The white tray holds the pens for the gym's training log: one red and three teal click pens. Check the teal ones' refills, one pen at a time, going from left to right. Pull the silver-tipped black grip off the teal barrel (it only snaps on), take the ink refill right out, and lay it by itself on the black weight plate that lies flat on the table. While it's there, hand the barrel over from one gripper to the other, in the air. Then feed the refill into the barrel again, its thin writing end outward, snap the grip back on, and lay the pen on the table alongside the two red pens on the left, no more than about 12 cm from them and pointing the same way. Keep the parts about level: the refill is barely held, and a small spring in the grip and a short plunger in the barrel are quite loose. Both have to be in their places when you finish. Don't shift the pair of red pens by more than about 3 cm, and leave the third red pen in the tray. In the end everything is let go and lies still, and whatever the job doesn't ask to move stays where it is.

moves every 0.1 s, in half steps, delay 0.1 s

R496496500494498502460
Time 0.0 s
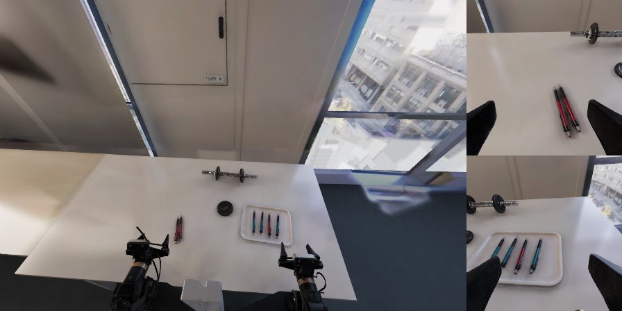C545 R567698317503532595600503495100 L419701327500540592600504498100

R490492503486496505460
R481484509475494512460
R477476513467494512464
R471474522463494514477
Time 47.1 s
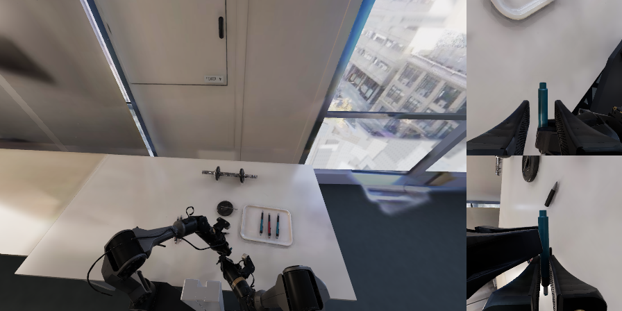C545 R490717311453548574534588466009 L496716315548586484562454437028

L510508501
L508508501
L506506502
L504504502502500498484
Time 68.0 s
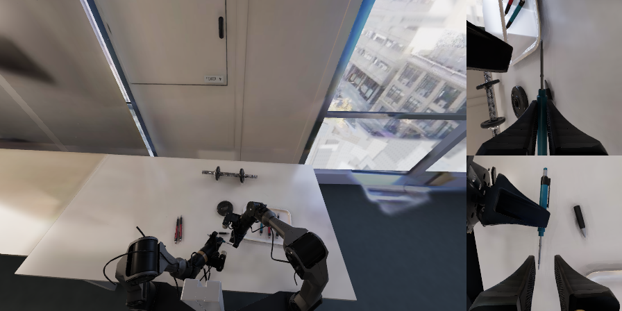C545 R500716331461591485521525594022 L486724332547556569477583449009

R463520554526480492500 L455486517
R465520552526482492500 L459488515
R471520548524482494500 L461488512
R475520542522484495500 L465488512
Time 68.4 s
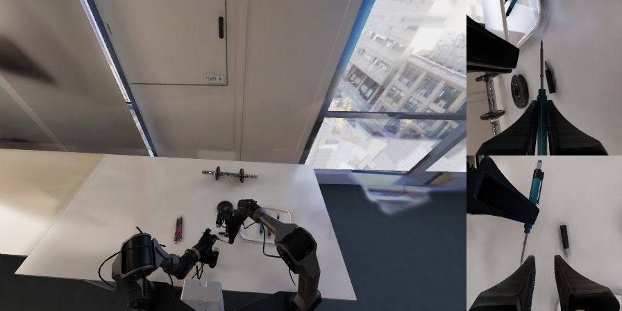C545 R494719338465593491511514598022 L479723334547555569477583449009

R478520537520486495500 L465488512
R480518533518488495500 L471488510
R488512525514492497500 L482490503
R493512516508496498500 L486490503
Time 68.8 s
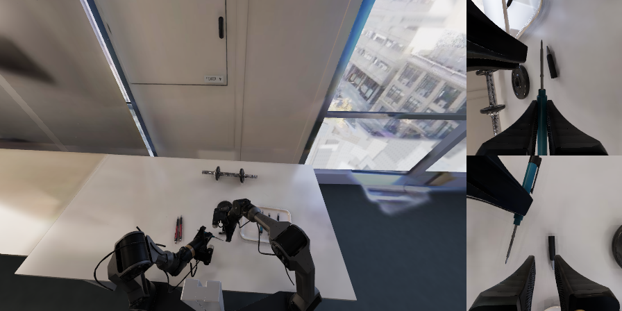C545 R491722342467594496504506600022 L474723336547555569477583449009

R497514512 L486490503
R499516510 L484490505
R499516510 L482492503
R499518510 L482492503
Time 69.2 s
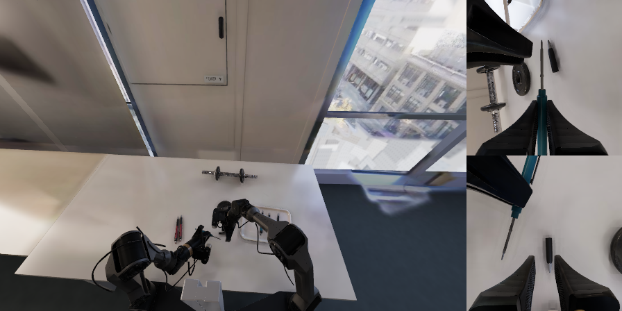C545 R491723342468595497503505600022 L472722337547555569478583449009

R501518508 L484492501
R500514506 L492492499
R500512502 L496492498
R500510502 L498492498
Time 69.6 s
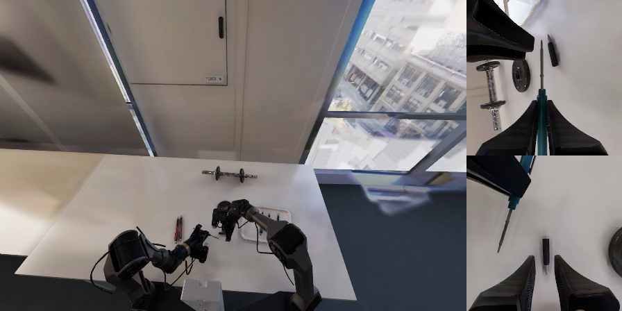C545 R491724343468595497503504600022 L470722338548555568477583449009

R502510502 L498494498
R502510502 L498494496
R502508500 L498494496
R500506500 L498494498
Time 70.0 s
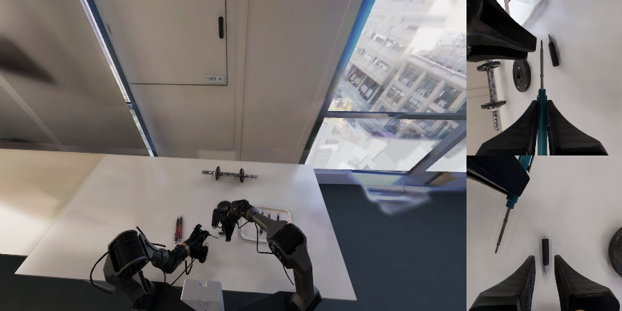C545 R491725343468595498503503600022 L470722337548555569478583449009

L500496500
hold
hold
hold
